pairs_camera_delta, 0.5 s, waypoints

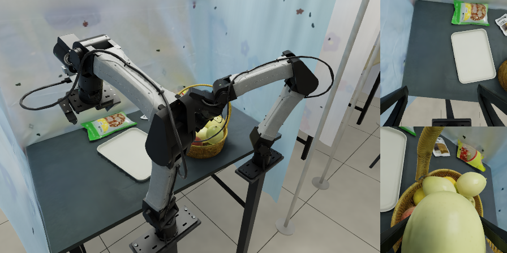R 23 -35 1009, -31 13 94, 61 -73 30, 75. L -287 -37 732, -33 49 81, 75 -39 54, 98. Camera 719, -1 -82 -58

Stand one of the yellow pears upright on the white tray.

R: position x=-32 y=+30 z=-25 rotation rx=-7.7 ry=-5.2 rz=-35.0 grip=-10 | L: position x=+0 y=+0 z=+0
